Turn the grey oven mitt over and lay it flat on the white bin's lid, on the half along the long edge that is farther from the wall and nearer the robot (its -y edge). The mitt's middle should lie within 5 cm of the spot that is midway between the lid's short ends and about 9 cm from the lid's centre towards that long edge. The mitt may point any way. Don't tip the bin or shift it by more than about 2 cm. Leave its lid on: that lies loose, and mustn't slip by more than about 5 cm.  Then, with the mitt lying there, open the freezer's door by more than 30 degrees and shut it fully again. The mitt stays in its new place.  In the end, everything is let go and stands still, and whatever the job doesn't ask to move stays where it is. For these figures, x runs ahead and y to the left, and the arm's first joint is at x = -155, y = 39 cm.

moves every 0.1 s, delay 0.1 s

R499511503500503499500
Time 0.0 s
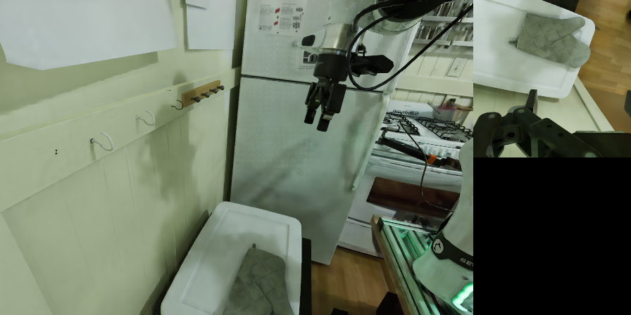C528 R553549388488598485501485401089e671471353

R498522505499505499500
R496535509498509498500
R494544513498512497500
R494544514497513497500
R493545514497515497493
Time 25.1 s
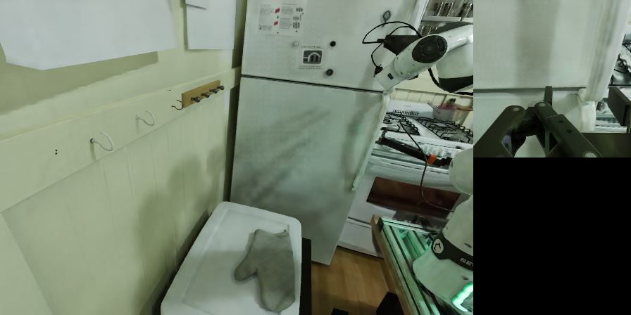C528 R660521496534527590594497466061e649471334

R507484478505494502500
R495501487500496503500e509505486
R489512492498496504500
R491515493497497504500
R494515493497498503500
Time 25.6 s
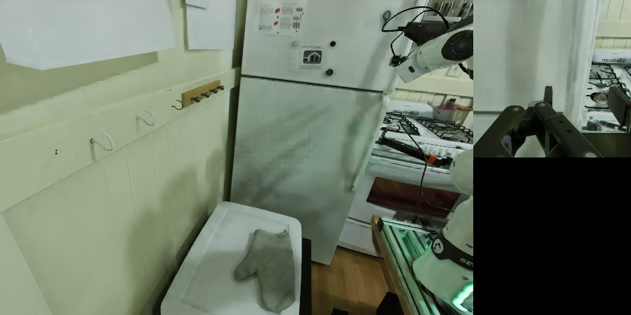C528 R665511492529519594596498471061e652473326

R496512493498498503500
R498507495
R498502496
R499498497
R499498499
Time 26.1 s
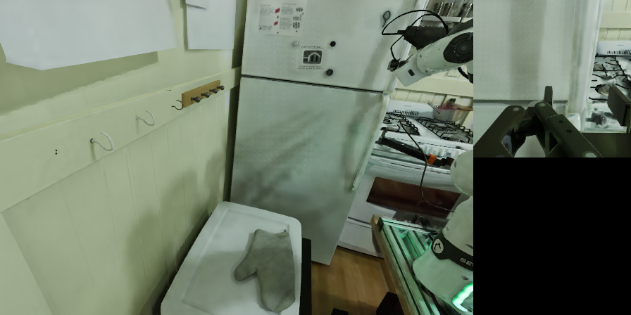C528 R664515490527522594596500472061e654473325

R500498500
hold
hold
hold
R508503514
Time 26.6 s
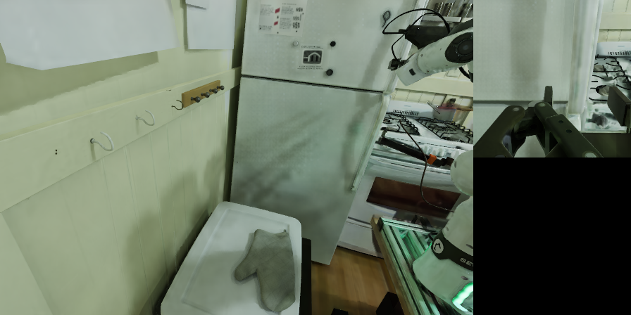C528 R663514490527521594596501473061e654473325

R517505526500501499500
R517505528
R517505538
R515506545
R513505547
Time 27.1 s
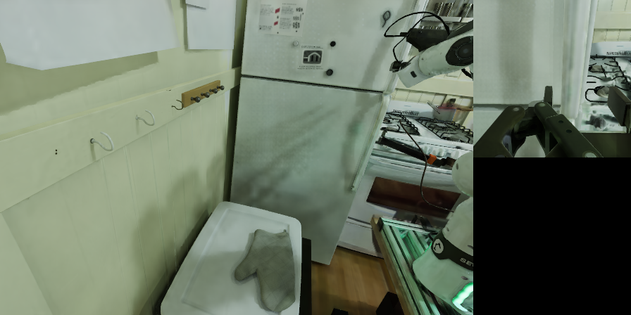C528 R668516494527521594596501472061e656472330

R512506548
R509505543
R507504538
R505501529
R503499521
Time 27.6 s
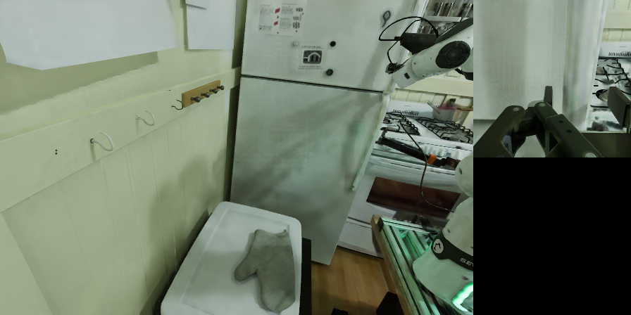C528 R672519506527522594596500472061e657469343

R502497514
R502497510
R502497509501501499460
R501498507501501499460
R501499506500501499460
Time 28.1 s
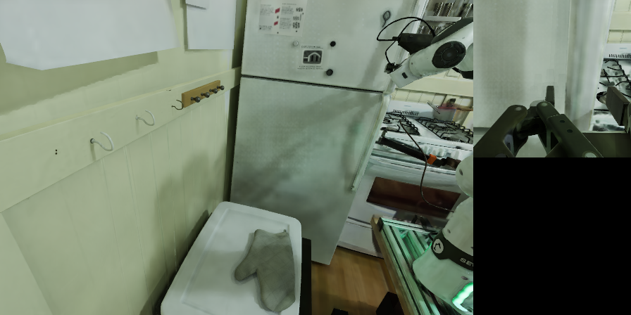C528 R673518509527521594596500472053e657469346

R500500504500500499460
R500500502500500500462
R502500500500501500472
R502500500500501500472
R502500500500501500472
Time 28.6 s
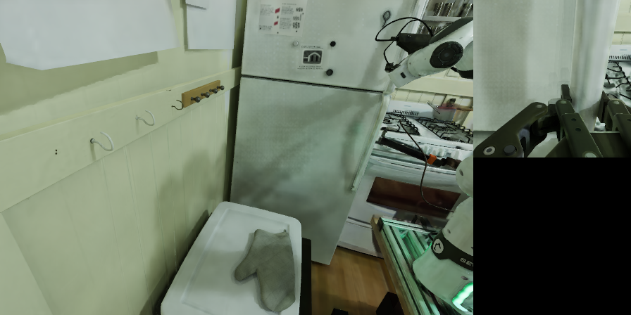C528 R672518510527521594596499472028e656469347

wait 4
R499500492500502500490
R496500484500504500490
R490500470500506500490
R484500456500508500490
R484500456500507499490
R480500449500507499490
R477500445500507499490e498513440
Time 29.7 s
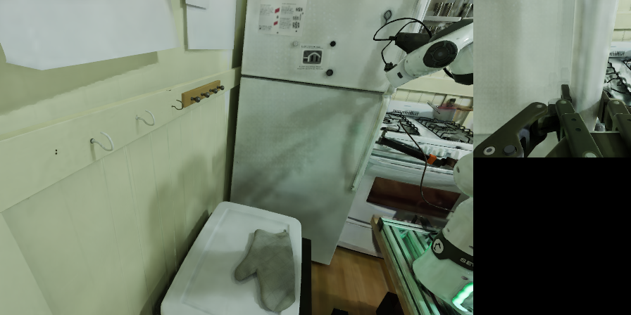C528 R670518504534521592594500465028e655470341

R474500441499508499490e497517436
R477500449499506499490
R475500448500506499490
R473500448500506499490
R471500445500507498490
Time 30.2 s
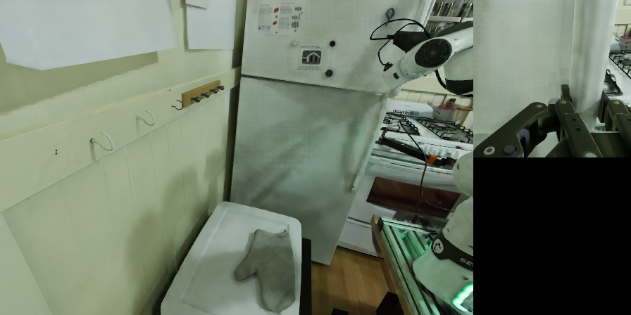C528 R664518490543521588590501456028e654473326

R474500452500506498490
R472500452500506498490
R471500452499506499490
R468500450499507499490
R472500457499505499490
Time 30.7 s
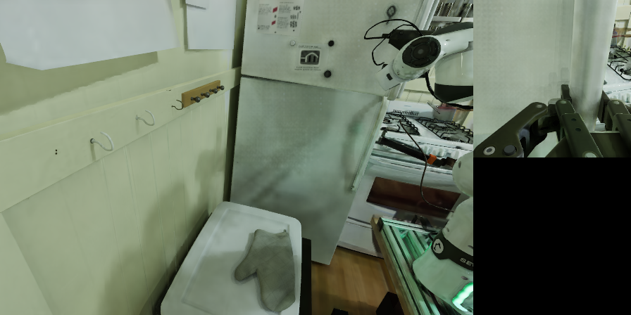C528 R656518476551521583585501447028e653479313

R471500458499505498490
R469500458499505498490
R466500455499506498490
R471500462499504498490
R470500463499504498490e510511486
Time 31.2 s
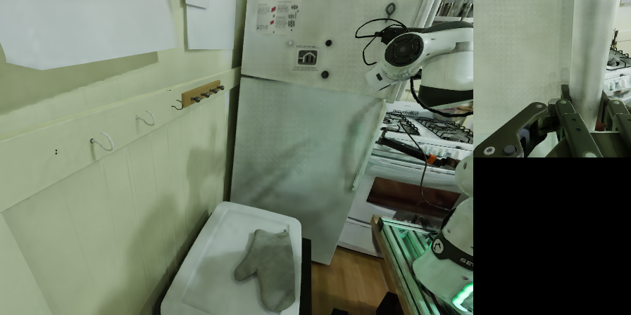C528 R646518463559521578579501439028e654484305

R469500463499505498490e509508491
R465500460499506498490
R471500467498505498490
R470500468498506499490
R470500469498507499490
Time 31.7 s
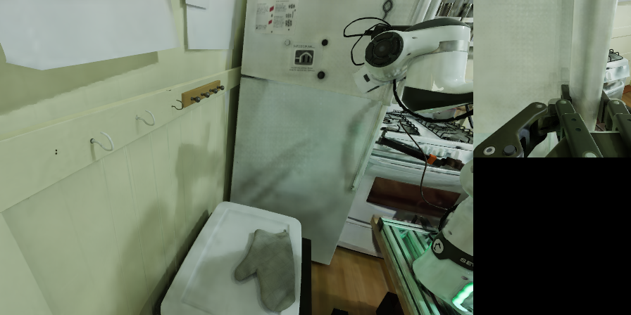C528 R635518450565520573575501433028e656486303

R467500466498508499490
R472500472499507499490
R472500473499508499490
R473500475499508499490
R474500476498508499490
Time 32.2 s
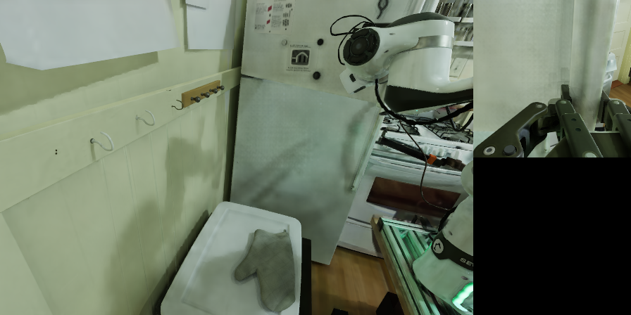C528 R623518440570520568570501428028e653484304

R476500478498507499490
R485500485498506499490
R488500488499506499490e487494510
R491500490499505499490
R492500491499505499490
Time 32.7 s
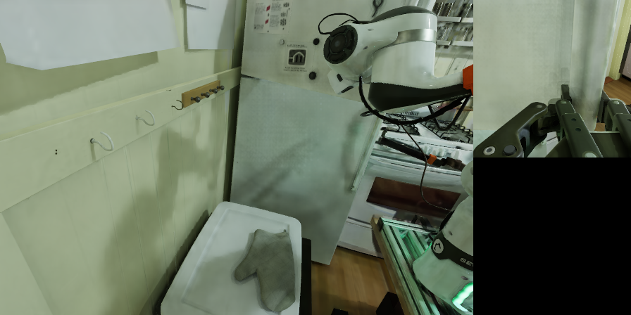C528 R615518434574521565566501425028e650482308

R493500492499505499490
R493500492499505499490
R494500492499505499490
R494500492499505499490
R495500493499505499490
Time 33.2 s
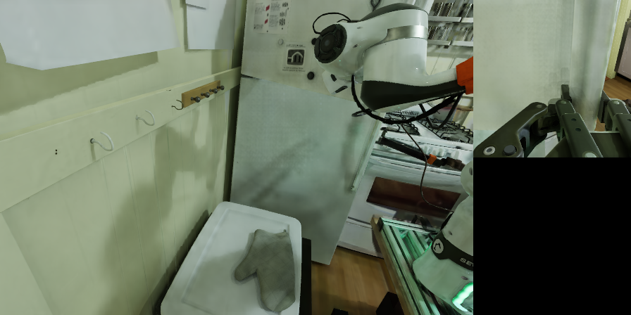C528 R612518431575521563564501423028e648480310

R497500495499504499490
R500500497499504499490
R502500498499503499490
R503500499499503499490
R503500499499503499490
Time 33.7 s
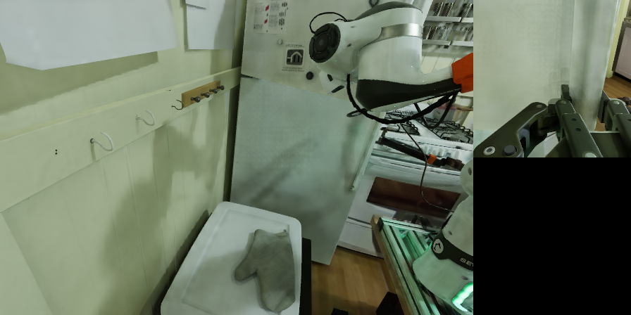C528 R610518430576521562563501422028e646480311

R503500499499503499490
R504500499499503499490
R504500500
R504500500
R503500499
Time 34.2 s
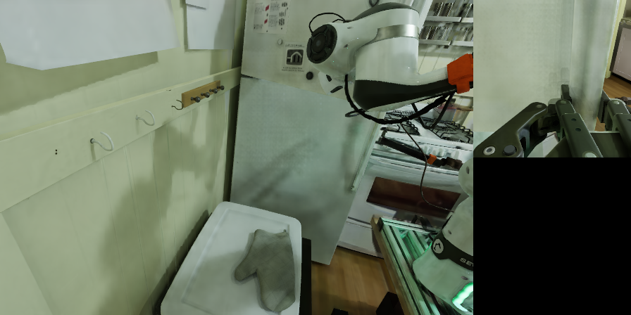C528 R610518430577520560561501421028e645480311

R502500499
R501500498
R501500498
R501500498
R511500506499497499490
R521500513499495499490
R533500522499492499490
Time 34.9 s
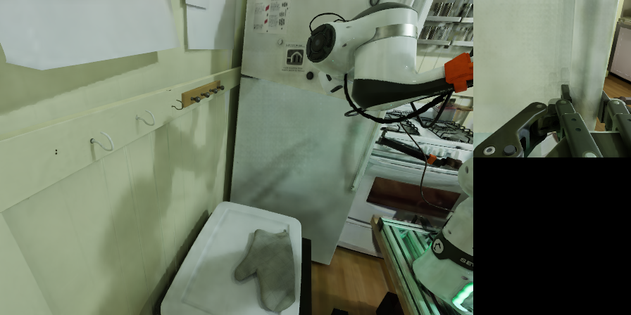C528 R611518431578521559560500420028e645480311

R540499529500490499490
R540499529501488499490
R538499530502487499490
R536499531502487499490
R536499532502486499490
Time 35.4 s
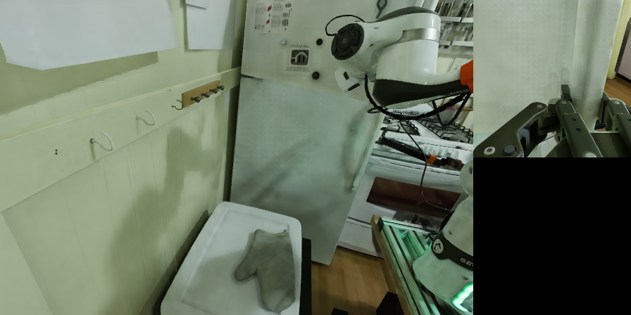C528 R624518441574523563565498424028e650482307

R528499525502488499490
R527499525502488499490
R527499526502488499490
R530499530502487499490e520508492
R524499525502488499490e517507493
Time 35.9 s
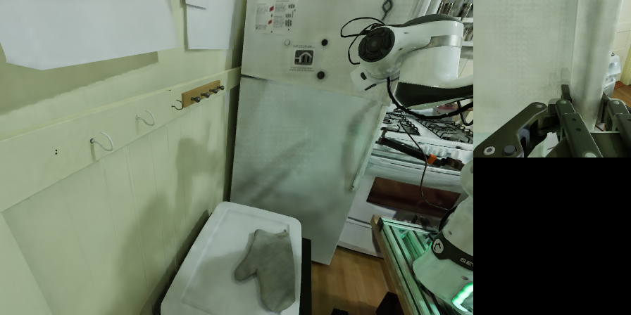C528 R636518452567523570573498431028e655484305

R523499526502488499490
R523499526502488500490
R526499530502488500490
R520499524502489500490
R521499526502490500490
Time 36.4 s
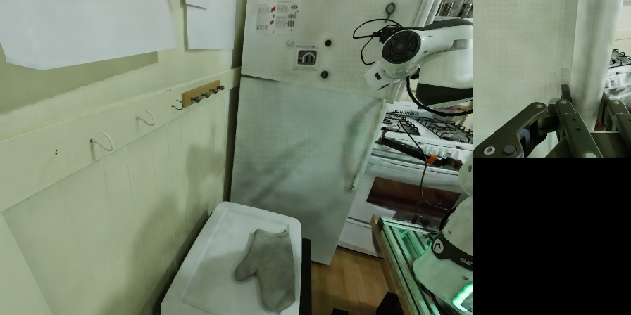C528 R647518464559523577580498440028e658483307

R522499529503490500490
R525499534503490500490
R522499529502492500490
R522499531502492501490
R523499534501492501490
